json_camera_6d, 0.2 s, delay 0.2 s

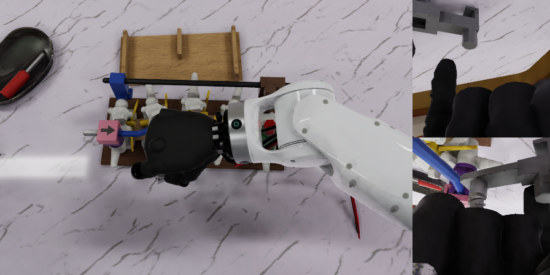R -72 60 600, -35 67 65, 90 44 2, 12, tips -9 -133 203, -3 -147 195, -24 -125 103, -9 -127 94, 10 -120 89. L -546 -104 725, 24 3 97, -55 -82 16, 28, tips -6 141 196, 0 169 189, -15 136 94, 0 135 82, 16 126 79. Camera 700, -2 -35 -93
{"right": {"position": [-0.072, 0.060, 0.600], "rotation": [0.278, -0.591, 0.757, 0.896, 0.444, 0.018], "gripper": 0.012, "thumb": [-0.009, -0.133, 0.203], "index": [-0.003, -0.147, 0.195], "middle": [-0.024, -0.125, 0.103], "ring": [-0.009, -0.127, 0.094], "little": [0.010, -0.120, 0.089]}, "left": {"position": [-0.546, -0.104, 0.725], "rotation": [-0.803, 0.569, 0.175, -0.547, -0.822, 0.160], "gripper": 0.028, "thumb": [-0.006, 0.141, 0.196], "index": [0.000, 0.169, 0.189], "middle": [-0.015, 0.136, 0.094], "ring": [0.000, 0.135, 0.082], "little": [0.016, 0.126, 0.079]}}

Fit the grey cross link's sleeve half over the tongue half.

{"right": {"position": [-0.072, 0.059, 0.600], "rotation": [0.278, -0.591, 0.757, 0.896, 0.444, 0.018], "gripper": 0.000, "thumb": [-0.010, -0.133, 0.203], "index": [-0.003, -0.147, 0.195], "middle": [-0.024, -0.125, 0.103], "ring": [-0.009, -0.127, 0.094], "little": [0.010, -0.120, 0.089]}, "left": {"position": [-0.562, -0.117, 0.736], "rotation": [-0.802, 0.569, 0.180, -0.547, -0.822, 0.161], "gripper": 0.026, "thumb": [-0.005, 0.142, 0.196], "index": [0.000, 0.169, 0.189], "middle": [-0.015, 0.136, 0.094], "ring": [0.000, 0.136, 0.082], "little": [0.016, 0.127, 0.079]}}
